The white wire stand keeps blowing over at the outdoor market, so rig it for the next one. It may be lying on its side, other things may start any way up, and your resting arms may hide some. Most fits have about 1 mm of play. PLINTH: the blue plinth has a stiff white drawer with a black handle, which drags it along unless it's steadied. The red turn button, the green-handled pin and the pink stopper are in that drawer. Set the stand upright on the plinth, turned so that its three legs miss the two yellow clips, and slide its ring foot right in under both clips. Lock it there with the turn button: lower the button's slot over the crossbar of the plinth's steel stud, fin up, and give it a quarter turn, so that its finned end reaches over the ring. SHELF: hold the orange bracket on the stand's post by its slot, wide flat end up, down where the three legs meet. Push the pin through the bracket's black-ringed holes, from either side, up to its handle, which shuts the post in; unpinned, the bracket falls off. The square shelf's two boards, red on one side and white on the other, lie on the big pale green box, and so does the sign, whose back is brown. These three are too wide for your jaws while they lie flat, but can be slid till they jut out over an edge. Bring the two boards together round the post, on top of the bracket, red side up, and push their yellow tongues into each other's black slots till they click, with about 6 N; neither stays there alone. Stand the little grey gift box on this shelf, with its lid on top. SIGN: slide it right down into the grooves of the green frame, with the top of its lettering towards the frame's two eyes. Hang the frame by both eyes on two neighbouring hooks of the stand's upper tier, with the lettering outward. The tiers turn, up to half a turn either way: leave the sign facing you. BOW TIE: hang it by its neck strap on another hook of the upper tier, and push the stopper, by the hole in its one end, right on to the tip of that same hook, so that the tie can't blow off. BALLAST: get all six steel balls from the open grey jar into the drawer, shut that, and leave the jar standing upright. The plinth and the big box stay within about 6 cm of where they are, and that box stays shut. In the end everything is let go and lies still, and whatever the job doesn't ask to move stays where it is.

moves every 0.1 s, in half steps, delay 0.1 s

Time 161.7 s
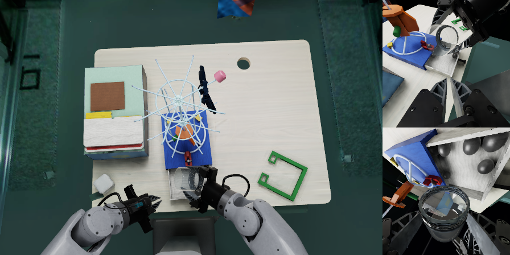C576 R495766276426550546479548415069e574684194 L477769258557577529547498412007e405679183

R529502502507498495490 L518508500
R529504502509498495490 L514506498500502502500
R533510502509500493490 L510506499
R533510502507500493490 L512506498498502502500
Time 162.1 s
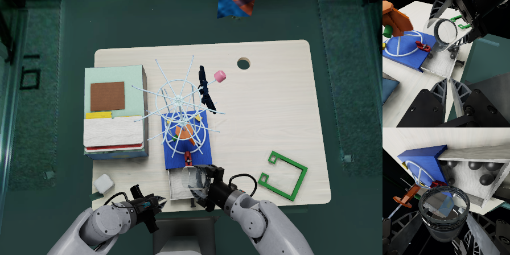C576 R500766277428549549481554418069e576683194 L480770258556578528546498411007e407681184

R533510502507500493490 L512506498
R533510504507500493490 L512504498498500502500
R533510502507498493490 L510506497
R524508501505498493490 L510504501498502502500
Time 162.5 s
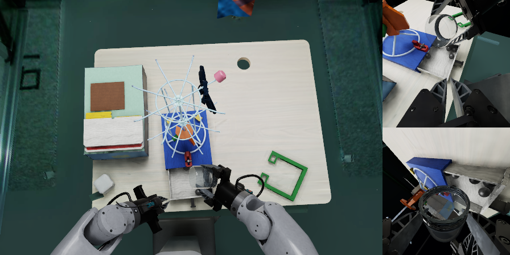C576 R506767278429549551483558421069e578682194 L481771257555579527546498411007e408681184

R525508503505500493490 L508504499
R529508504507500493490 L510504501
R533510502509500493490 L512506496498500502500
R533508502509500493490 L512506498
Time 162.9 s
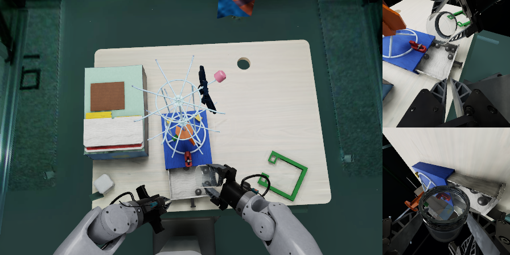C576 R510769279431549554486563424069e579681194 L483772257554580525545498411007e409682185

R533510502507498493490e515492510 L512504500500502502500
R533508504507498493490e515492510 L510506499
R533508504509498493490 L510506499498502502500
R522506501505500495490 L508504499
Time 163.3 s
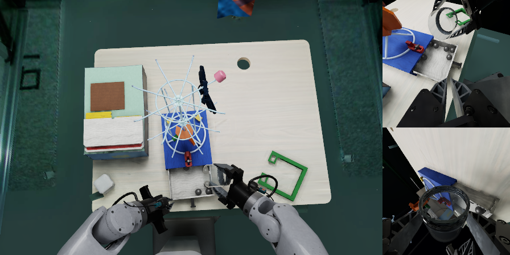C576 R517770279433548557489569429069e581680196 L485773257553581524544498410007e411684186

R525508503505500495490 L508502501
R529506504507498493490 L508504497
R533510504507498493490 L506506497498500502500
R531508506509500493490 L506506499
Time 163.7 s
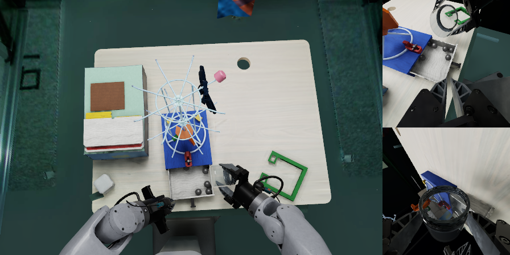C576 R521771280434548558492572431069e582680196 L486774256552582524544498410007e411684186

R531508506509500493490 L508504501
R533508506509500493490 L506504499500502502500
R533508506509500493490 L506504499
R523506503505500495490 L506504501
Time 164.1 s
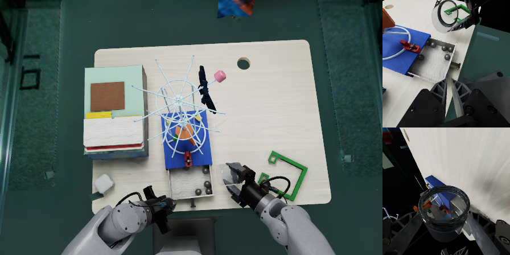C576 R527773281436547561495577436069e582680197 L487775256552582523544498410007e412685187

R512502502528480470490 L510508499498500502500
R504500501555458444490 L516512498499502506500
R502498502563454439490 L522514497
R504500501561454440490 L522514499501502504500
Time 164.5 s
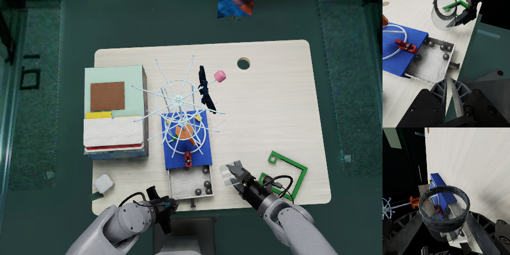C576 R529773281437547562529588463069e584679199 L489777256550584522543499410007e414686188

R502500500561454440490 L520514497499502504500
R504498503563454439490 L522512497499502504500
R502500502561454440490 L522514497499502504493
R504500501560454438490 L522514497499504504493
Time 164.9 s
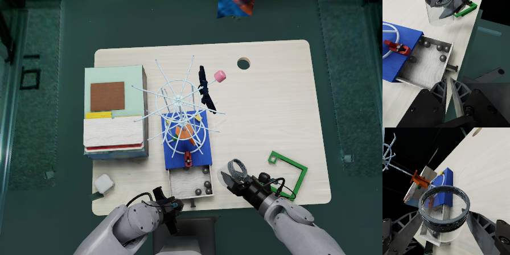C576 R529773281437546562570569520069e587678203 L492779255547586521542499409003e417688189

R504498501563454439490 L514508500
R503496504563454439490 L506502501
R511506511539476463490e507496523
R516506516517494488490e498504518
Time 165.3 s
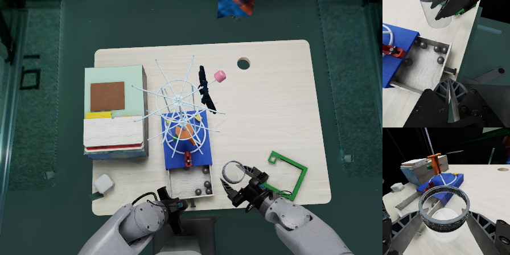C576 R529774281437547562576517563069e589677207 L495781255546586520540500409000e419689190

R520512516509498493490
R518510514509500495490
R514510512509500495490
R514510512507500495490
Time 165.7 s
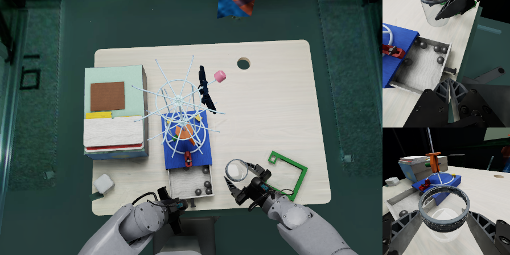C576 R533776283439545565575507566069e588678209 L495781255546587520540500408000e419689190

R509506509
R505506505504500497490
R503508504
R505510505504500497490
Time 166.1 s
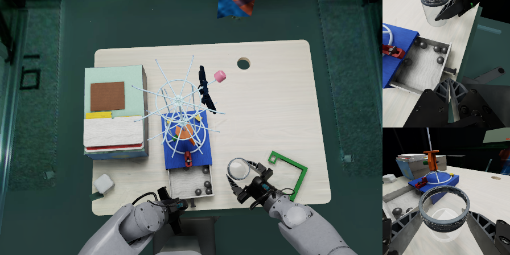C576 R534778285440545566575504566069e587679210 L495781255546587520540500408000e419689191

R505510505
R504508503504500499490
R503508504
R502508502502500498490
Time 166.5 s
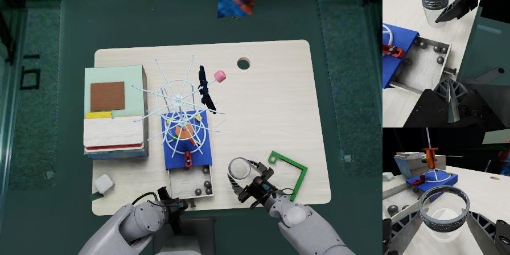C576 R536780285440544567575501566069e585681211 L495781255546587520540500408000e419689191

R500506502
R500506502
R498508502
R498508500
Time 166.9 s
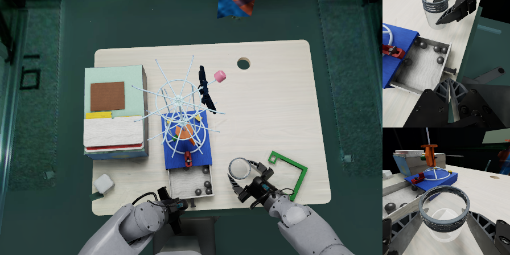C576 R536781286441544567575501566069e583682212 L495781255546587520540500408000e419689191

R498508500
R500508500
R500508502
R498508500
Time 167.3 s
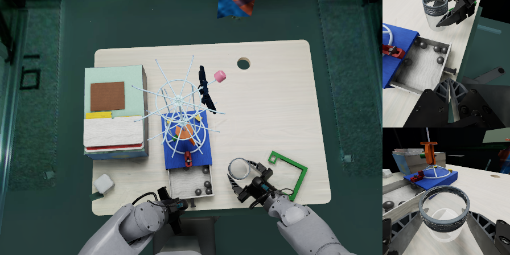C576 R536783286440544567575501566069e582683212 L495781255546587520540500408000e419689191

R498504502
hold
hold
hold
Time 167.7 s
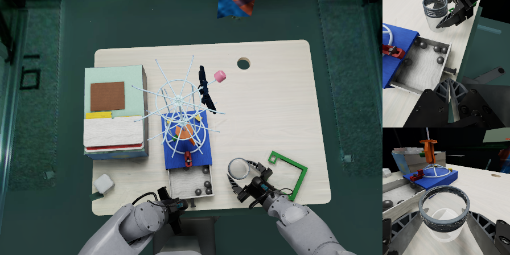C576 R536784286440544567575500566069e581684213 L495781255546587520540500408000e419689191

hold
R500500500500500500514
R500500500500500500510
R500500500500500500508
hold
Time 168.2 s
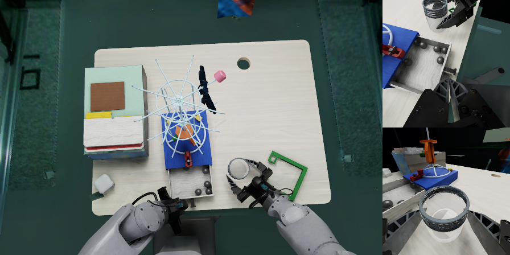C576 R536784286440544567575500566078e581684213 L495781255546587520540500408000e419689191

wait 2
R507494491 L503504504
R514488484 L505510507
R521488479 L507510509
R521488479 L507510509
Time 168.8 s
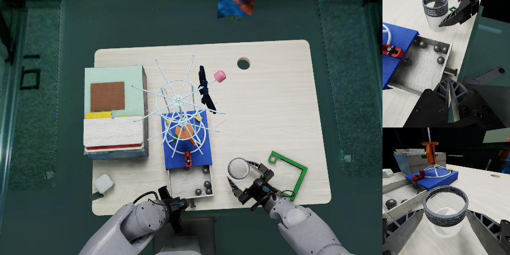C576 R537783284440544567575501566078e583683212 L495782256546587520540500408000e420690191

R521486479 L508510511
R518488486 L507508509
R513494490 L502504518
R507494493 L499500526
